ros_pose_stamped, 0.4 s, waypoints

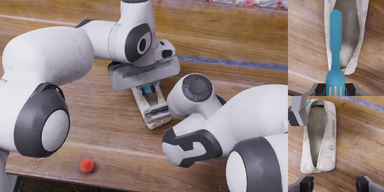R 522 -64 88, 24 12 -96, 44 -90 0, 55. L 566 24 115, -41 -17 -90, 45 -89 -3, 23. Camera 23 -36 1112, 46 6 -88, 13 -99 0
right_pose: {position: {x: 0.5220, y: -0.0639, z: 0.0880}, orientation: {x: -0.965, y: -0.224, z: -0.134, w: 0.033}}
right_gripper: {position: 0.0552}
left_pose: {position: {x: 0.5656, y: 0.0235, z: 0.1146}, orientation: {x: 0.946, y: 0.228, z: -0.225, w: 0.038}}
left_gripper: {position: 0.0231}

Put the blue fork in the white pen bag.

right_pose: {position: {x: 0.5218, y: -0.0631, z: 0.0881}, orientation: {x: -0.965, y: -0.224, z: -0.134, w: 0.033}}
right_gripper: {position: 0.0567}
left_pose: {position: {x: 0.5720, y: 0.0119, z: 0.1221}, orientation: {x: 0.944, y: 0.227, z: -0.235, w: 0.054}}
left_gripper: {position: 0.0208}
